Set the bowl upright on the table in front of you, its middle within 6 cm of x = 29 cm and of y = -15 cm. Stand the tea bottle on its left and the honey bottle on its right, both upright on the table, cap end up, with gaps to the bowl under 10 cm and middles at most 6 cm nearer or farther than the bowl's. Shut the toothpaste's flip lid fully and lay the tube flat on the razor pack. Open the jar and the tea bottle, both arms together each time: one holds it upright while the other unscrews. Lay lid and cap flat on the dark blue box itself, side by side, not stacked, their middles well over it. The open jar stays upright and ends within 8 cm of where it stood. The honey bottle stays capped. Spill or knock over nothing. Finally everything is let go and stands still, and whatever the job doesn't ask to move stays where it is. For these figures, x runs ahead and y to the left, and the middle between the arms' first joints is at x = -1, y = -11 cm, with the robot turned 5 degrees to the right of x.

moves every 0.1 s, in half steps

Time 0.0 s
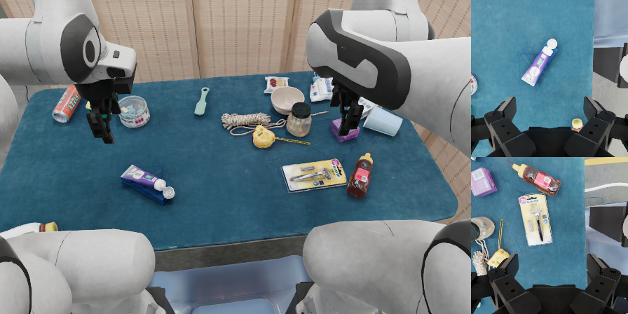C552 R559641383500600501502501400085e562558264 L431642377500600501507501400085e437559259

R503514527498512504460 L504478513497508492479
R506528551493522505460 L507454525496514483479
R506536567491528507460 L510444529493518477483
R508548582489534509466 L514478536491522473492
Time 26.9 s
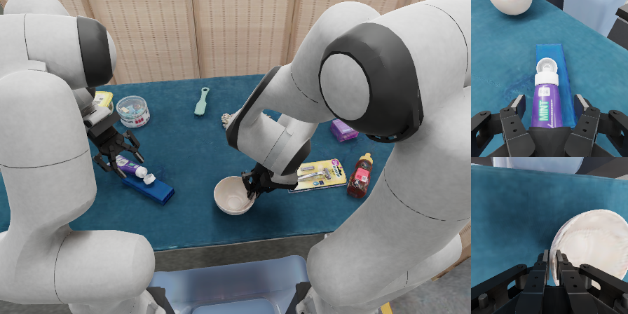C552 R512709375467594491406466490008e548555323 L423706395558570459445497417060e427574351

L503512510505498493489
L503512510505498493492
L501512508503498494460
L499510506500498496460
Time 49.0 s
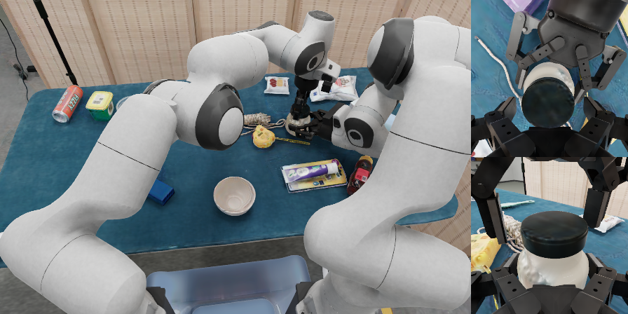C552 R553709453430532564568500574079e582583361 L553699451499600498462498407085e478613362

L503500506
L501500506504500497495
L500502504502500496495
L496502500500500498491
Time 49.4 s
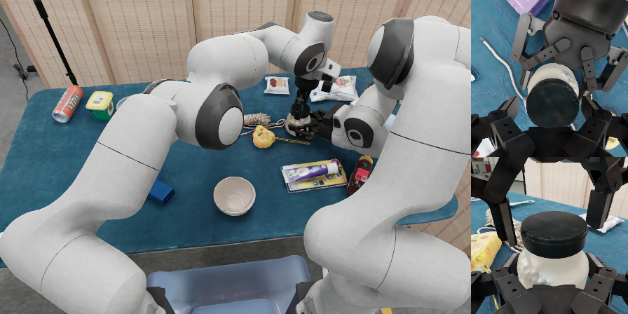C552 R553709453430532564568500574079e582583361 L554699452501600500462500407079e478613362

L494500497500500500494
L497496496500500500460
L499494496500500500460
L500494496500500500460
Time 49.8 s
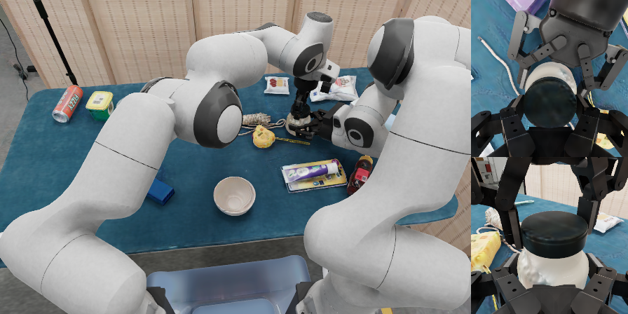C552 R553709453430532564568499574079e582583361 L553699451500600500462501407062e478611362

L500498500500500500460
L500498500500500500460
L500498500500500500460
L500498500500484500490
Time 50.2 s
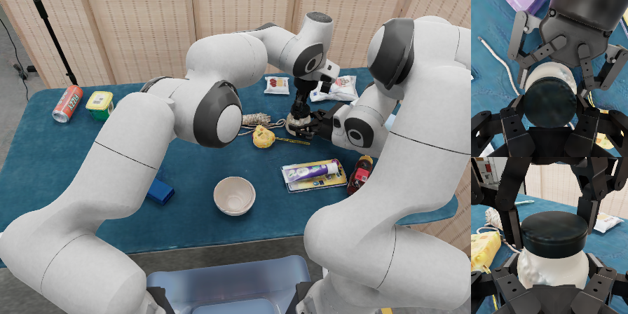C552 R553709453430532564568499574079e582583361 L553699451501600500462501407061e478611362

L500498500500468500490
L500498500500440500490
L502498500500420500490
L502498500500398500490
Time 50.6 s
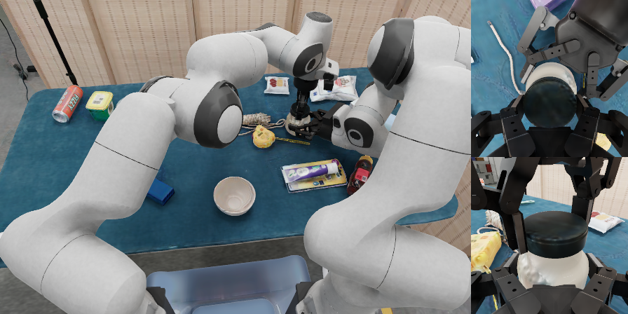C552 R553709453430532564567499574079e582583361 L553699451500600500489500401061e478611361

L504498500500384500490
L504496500500374500490
L504496502500368500490
L504496502500364500490
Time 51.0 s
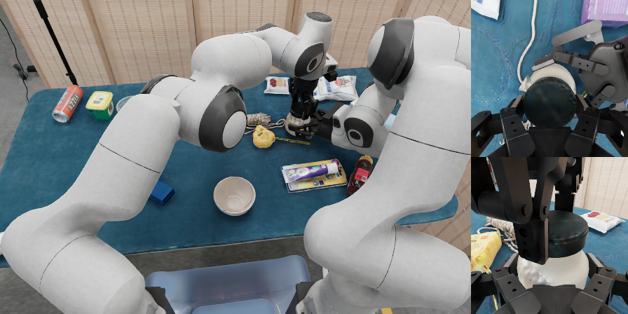C552 R553709453430532564567499574079e582583361 L553699451500600500549500413061e480610360

L504496502502362500490
L504498502502368500490
L504498502502374500490
L503498504502388500490
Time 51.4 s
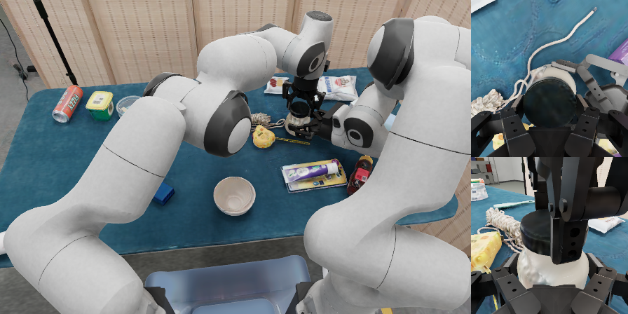C552 R553709453430532564567499574079e582583361 L553699452499600500589500455061e481610359

L503500504502398500490
L503500504502414500490
L503500504502428500490
L501502504502444500490
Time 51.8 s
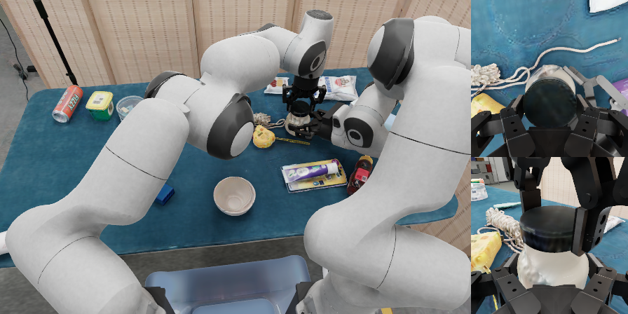C552 R553709453430532564567499574079e582583361 L553698452499600500600501503061e483609357

L501506504502456500490
L501506504502470500490
R504502499 L501504504502482502490
R504502499 L501500504502490502490
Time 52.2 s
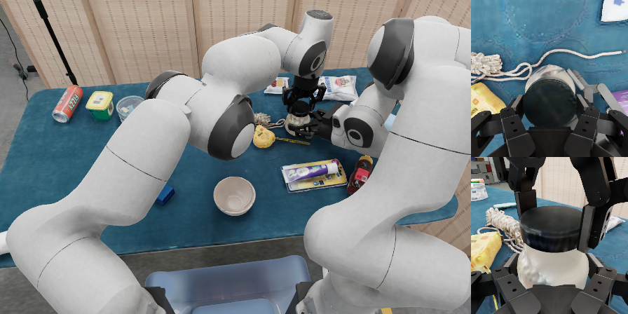C552 R553709453430532564567500574079e582583361 L553698452499600500599501516061e483609357

R504502499 L501496504502492500490
R504502499 L501490504502494500490
R504502499 L501482504
R504502499 L501472504
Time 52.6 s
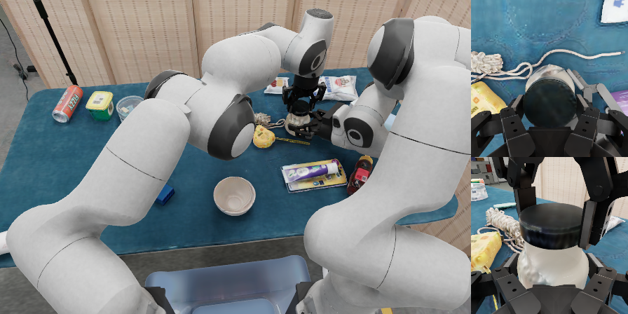C552 R553709453430532564567499574079e582583361 L553697452500600500599500517061e483609357

R504502499 L501464504
R504502499 L502470502
R504502499 L502480498
R504502499 L509494489
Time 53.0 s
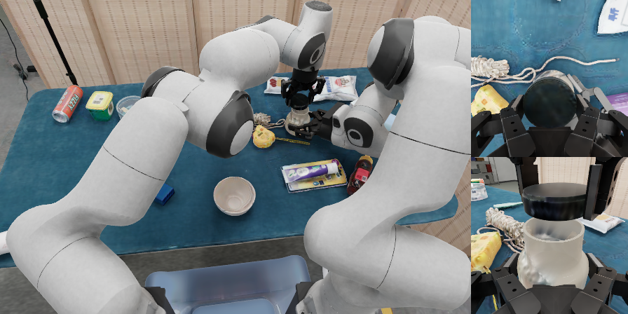C552 R553709453430532564567499574079e582583361 L552692455500600502598500518061e482607357

R504502499 L512502483
R504502499 L514506482494498501490
R504502499 L514506482494498501490
R504502499 L514504484
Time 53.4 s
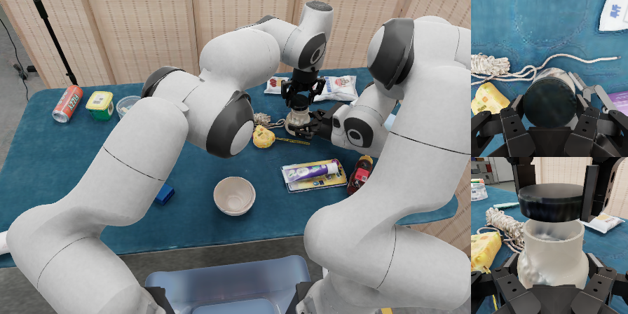C552 R553709453430532564567499574079e582583361 L552692453499600501598501518061e483607356

R504502499 L513502492
R504502499 L510502499
R504502499 L505502505
R504502499 L503502506
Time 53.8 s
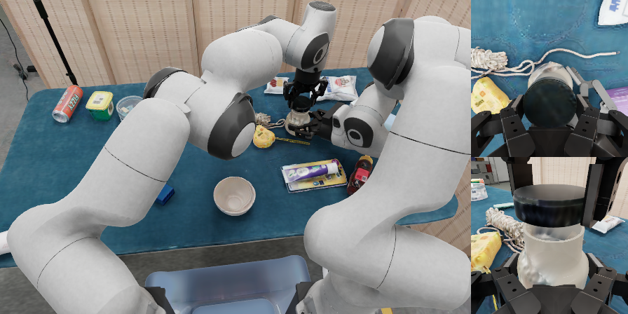C552 R553709453430532564567499574079e582583361 L553692452499600500598501519061e483607356

R504502499 L501504506
R504502499 L501504504
R504502499
R504502499
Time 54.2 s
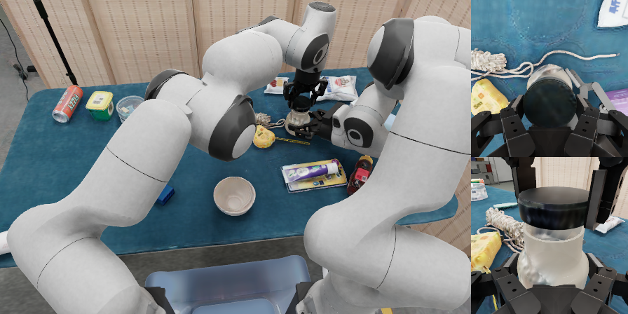C552 R553709453430532564567499574079e582583361 L553693452499600500598501519061e483608357

R504502499
R504502499
R504502499
R504502499
R504502499
R502500498500500500514 L475482489500498500490
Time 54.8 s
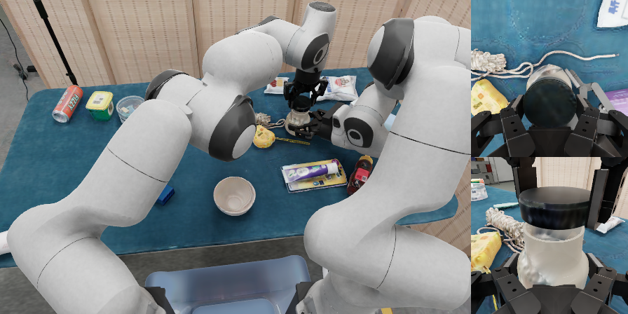C552 R553709453430532564567499574079e582583361 L553693453499600500598501519061e483608356

R500498498500500500506 L452466478500494500490
R500498498500500500506 L441458471500492500490
R507492493 L424464460500490498490
R513478492 L413476451500490498490
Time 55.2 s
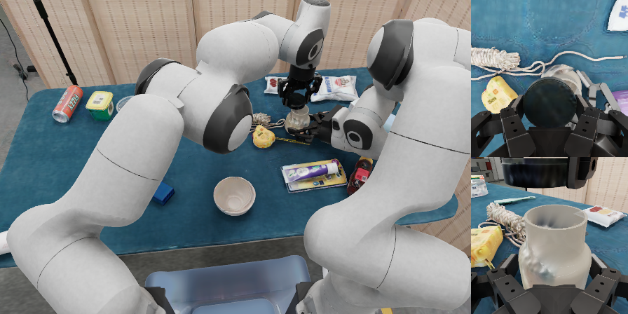C552 R553711452430533563567500574085e583584362 L547689451498600500597502522061e481600354

R522468489 L402490442500490498490
R519464490 L420498446500492498490
R526456483 L418500442502492498490
R531448474 L417502439502492496490
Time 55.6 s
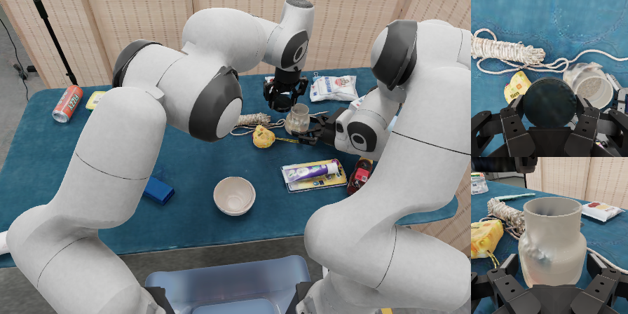C552 R556713450430534563567500574085e584584361 L535689447497600499596503527061e476588350

R538440466 L409504434502490496490
R532438472505500505500e511458457 L426500443502492496490
R541434463505500505500e514454451 L422500442502492496490
R546432455505498505500 L420500442504492497490
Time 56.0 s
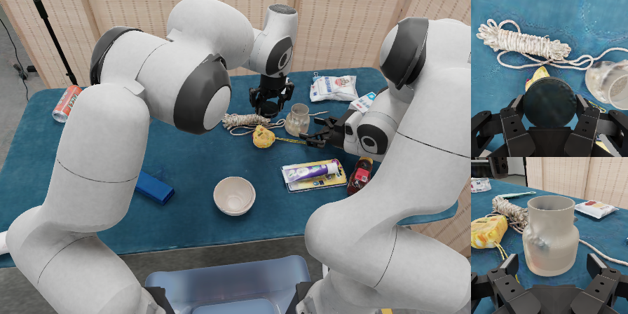C552 R562711445430535562566499575085e587581358 L525690442497600498595503531061e472580346

R553428446505498505500 L413504439504492497490
R542432457505500505500 L430502447504494497490
R528438467506492503500 L426502445505494495490
R515442476506482499500 L424502442505492495490
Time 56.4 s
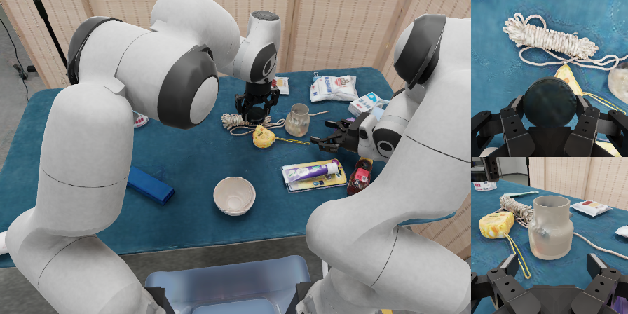C552 R569708439430536562565498576085e590578353 L515691437497600498594504535061e468575343

R508444481506474497500 L415504439505492495490
R505448491504480499500 L432500447504494497490
R511450495504480499483 L428500445504494497490
R513450496504476499483 L426500445504494497490
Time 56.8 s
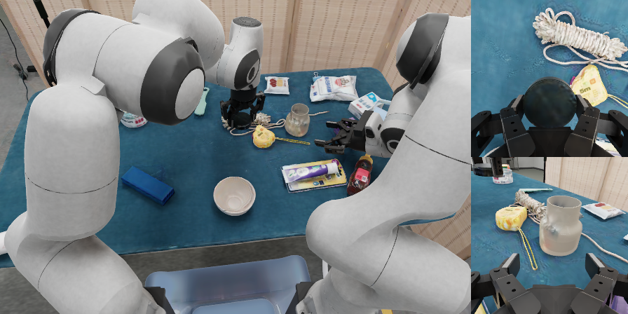C552 R571706435424539552554493584077e590577352 L503692431497600498591504540061e463569339

R515450494502472496486 L418504442505494495490
R512452499502480500500 L434502450505496495490
R512454499502480498500 L430502447505496495490
R511454495502478498500 L428502445504498497490
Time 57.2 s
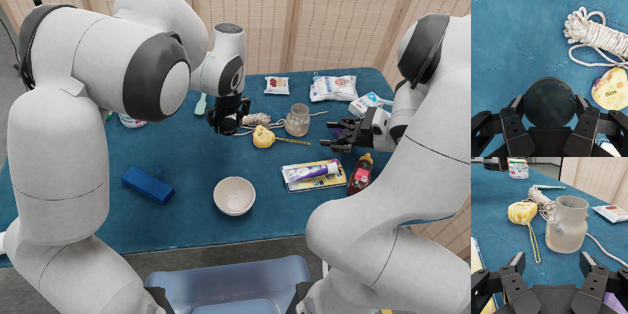C552 R573705433420542542542489590068e590577352 L492694426497600498589504545061e459565336

R513456492500474496500 L418504442504496497490
R511456495500480498500 L436502450506500497490
R511456495500478498500 L432502449507500495490
R509456493500476498500 L428502447507500495490
